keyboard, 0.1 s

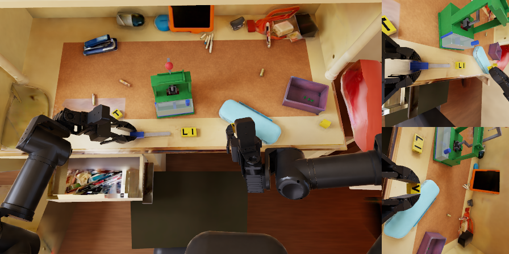R 147 882 303, -7 66 75, 98 -9 17, 26. L -205 954 305, 72 70 4, 5 0 -100, 20. Camera 974, 0 94 33, 100 0 0

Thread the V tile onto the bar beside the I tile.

R> a18 f12 w4 i5 e1 j2 x26 L> x20
